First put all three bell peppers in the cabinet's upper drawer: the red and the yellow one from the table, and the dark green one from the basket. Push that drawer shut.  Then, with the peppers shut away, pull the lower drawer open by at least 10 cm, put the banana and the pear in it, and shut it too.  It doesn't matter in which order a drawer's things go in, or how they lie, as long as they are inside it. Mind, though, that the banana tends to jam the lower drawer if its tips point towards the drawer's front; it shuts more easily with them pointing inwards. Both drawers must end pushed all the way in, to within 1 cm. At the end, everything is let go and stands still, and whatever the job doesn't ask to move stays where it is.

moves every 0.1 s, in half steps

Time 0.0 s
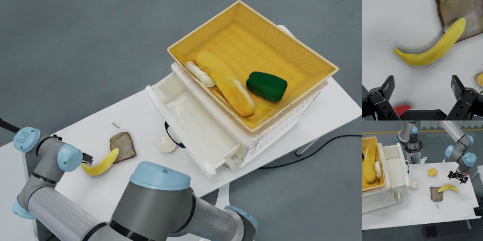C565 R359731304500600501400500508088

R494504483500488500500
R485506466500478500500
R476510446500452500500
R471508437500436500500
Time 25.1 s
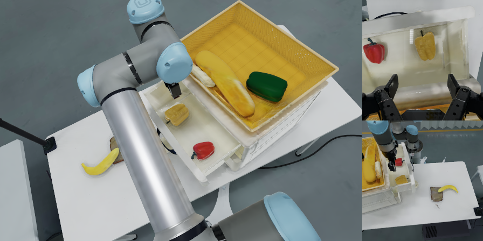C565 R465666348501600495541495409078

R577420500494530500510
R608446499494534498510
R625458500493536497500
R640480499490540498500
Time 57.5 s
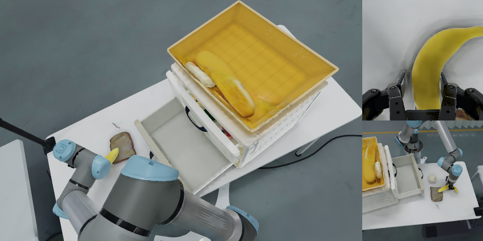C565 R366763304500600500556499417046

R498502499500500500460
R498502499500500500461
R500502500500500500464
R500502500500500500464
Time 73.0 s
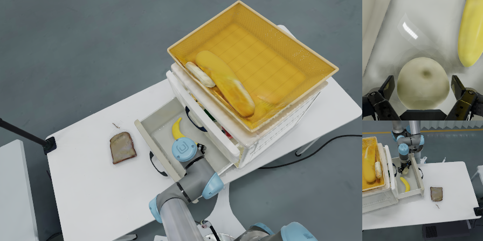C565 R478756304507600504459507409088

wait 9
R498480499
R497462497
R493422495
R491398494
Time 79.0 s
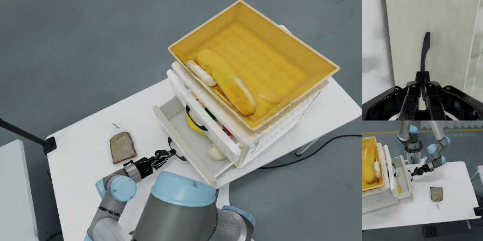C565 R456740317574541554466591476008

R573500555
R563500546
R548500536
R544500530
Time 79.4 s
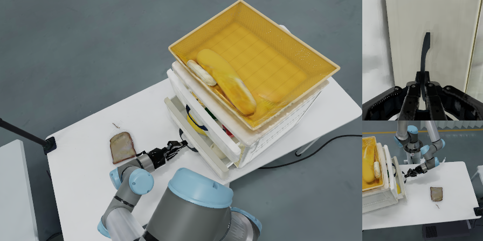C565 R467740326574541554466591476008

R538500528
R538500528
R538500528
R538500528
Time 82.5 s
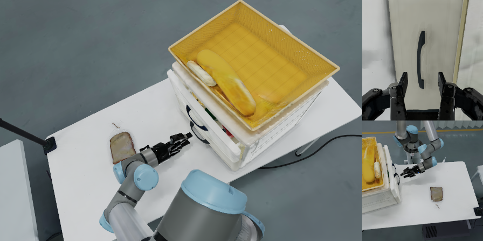C565 R470734328574541553467591476056

R437420454499500502538
R444416461500500500526
R453426466500500500513
R466446476
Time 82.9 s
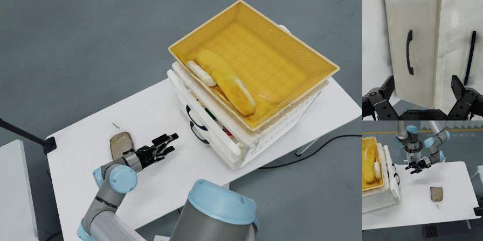C565 R460720321574541553467591476088

R478462480
R489482489
R493492495
hold
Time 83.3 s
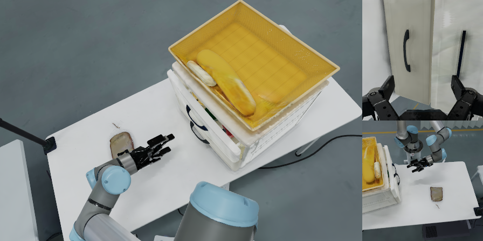C565 R458717319574541553467591476088

hold
hold
hold
hold
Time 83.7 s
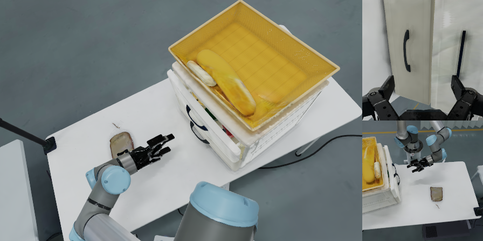C565 R458717319574541553467591476088

hold
hold
hold
hold
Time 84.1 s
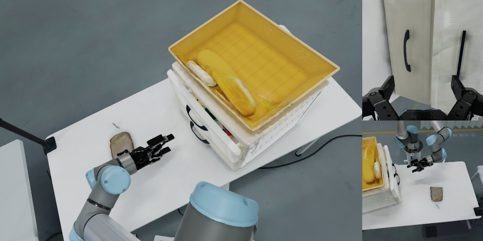C565 R458717319574541553467591476088

hold
hold
hold
hold
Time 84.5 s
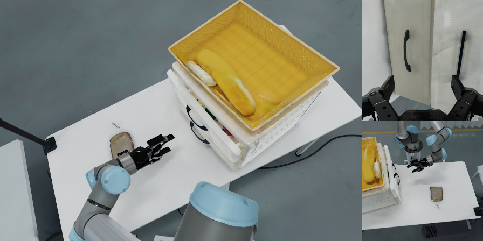C565 R458717319574541553467591476088

done
